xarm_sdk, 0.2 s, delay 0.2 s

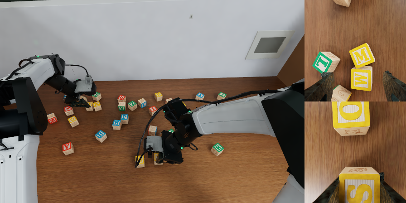R 262 -39 31, 1 47 -88, 100 -5 -1, 29. L 538 258 60, 23 -45 -86, -97 -3 -24, 61. Camera -6 4 569, 71 -5 -70, -6 -100 1
right.set_servo_cartesian([262.3, -38.9, 31.0, -179.1, -28.1, 87.0])
right.set_gripper_position(247)
left.set_servo_cartesian([538.4, 257.8, 59.8, -164.4, -26.5, -95.6])
left.set_gripper_position(516)

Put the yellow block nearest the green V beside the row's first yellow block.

right.set_servo_cartesian([267.9, -27.2, 40.5, -180.4, -30.7, 89.2])
right.set_gripper_position(158)
left.set_servo_cartesian([544.8, 262.6, 59.0, -162.3, -26.9, -96.5])
left.set_gripper_position(511)
